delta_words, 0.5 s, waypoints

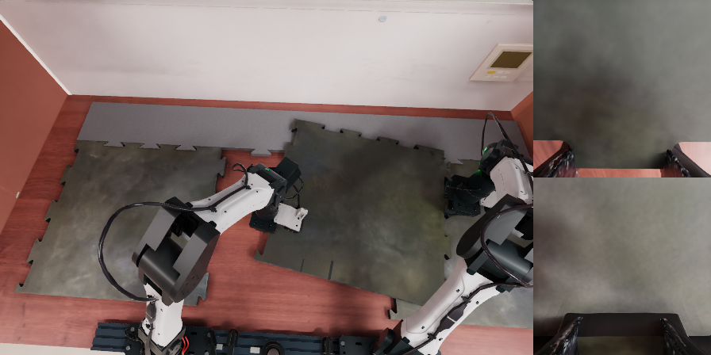R 513 801 309, -2 100 -1, -26 -1 -96, 44. L -6 798 265, -1 100 0, -26 0 -96, 44. Camera 832, -1 89 45, 100 1 0

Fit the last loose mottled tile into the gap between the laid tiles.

R right 2 up 11 away 3 tipaway 2 tipright 1 close 44 L right 2 up 10 away 3 tipaway 1 close 44
